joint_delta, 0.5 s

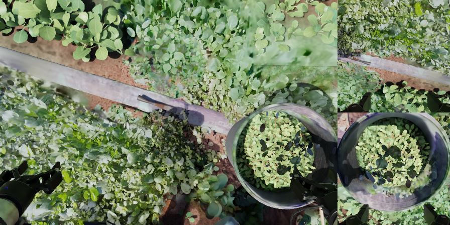R joints 45 -126 110 -96 -70 -41, 378 -368 527, 49 -1 -87, 1 100 -1, 88. L joints 72 -126 111 -102 -82 -16, 374 365 523, 47 0 -88, -1 100 0, 87. Camera 461 -5 1225, 9 3 -100, 3 -100 -3

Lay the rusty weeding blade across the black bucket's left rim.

L492576480476474601500
